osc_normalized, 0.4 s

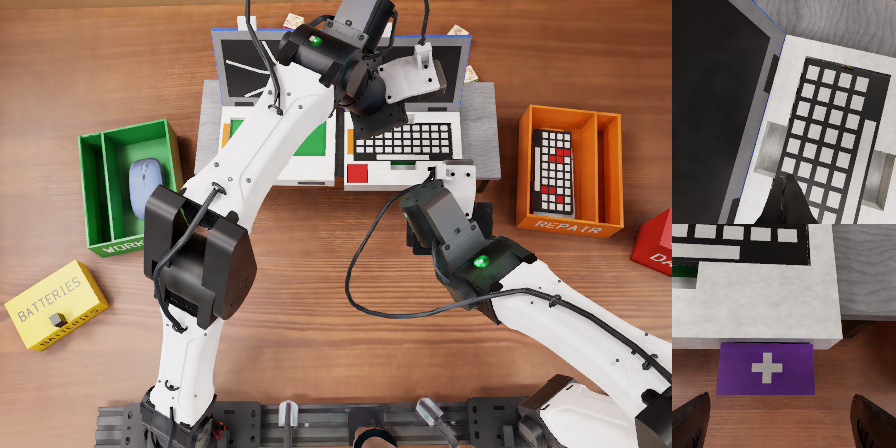R 302 -127 108, 65 -9 -75, -4 -100 8, 70. L 432 -54 173, 19 -50 -84, -97 -22 -8, 0. Camera 24 27 902, 31 1 -95, -2 -100 -2

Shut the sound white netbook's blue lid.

[-0.215, -0.031, 0.207, 0.000, 0.005, 0.039, -0.48, 0.000, 0.000, 0.000, 0.000, 0.000, 0.000, 1.00]
